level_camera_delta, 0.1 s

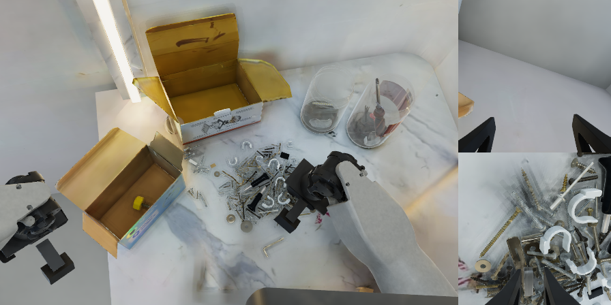R 157 940 267, -14 98 11, -76 -18 63, 20. L -356 771 151, -42 91 0, -70 -32 -64, 69. Camera 966, 0 93 36, 100 0 0

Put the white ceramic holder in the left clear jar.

R506498504501501499502 L500500500500500500501
